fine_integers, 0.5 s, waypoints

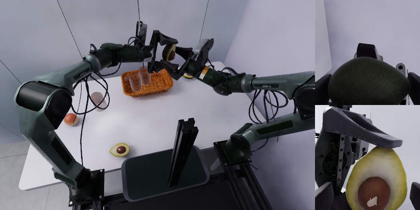R 303 -92 357, 71 69 14, 70 -72 3, 91. L 307 -94 368, 9 -98 -18, 2 -18 98, 90. Camera -202 70 727, 60 -13 -79, -22 -98 0
30297,-9210,35706,-16240,-6911,-18870,9052,30658,-9357,36751,17550,820,617,9005

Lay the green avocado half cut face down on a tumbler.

30402,-13332,34706,-17254,-6885,-19487,9090,32178,-7135,35751,18059,-47,1667,8436
